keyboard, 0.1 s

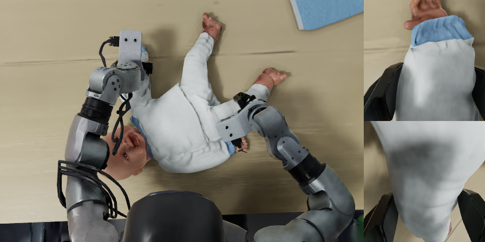R 142 822 134, -15 93 33, -46 -36 81, 54. L -125 835 243, -3 90 43, 100 6 -4, 63. Camera 861, -1 99 12, 100 1 0

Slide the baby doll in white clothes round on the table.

R> d1 s13 k1 e2 j3 x7 L> d12 e5 x7
